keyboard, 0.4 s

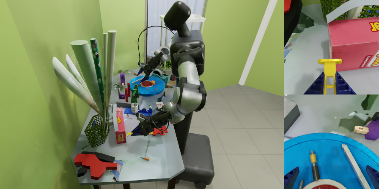R -27 757 1361, -70 70 -11, -28 -13 95, 103. L -63 798 731, -87 49 -6, -7 -1 100, 18. Camera 886, 0 57 82, 100 0 0

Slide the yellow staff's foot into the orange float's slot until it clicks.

R> d45 f12 w8 i4 q3 l14 L> x18
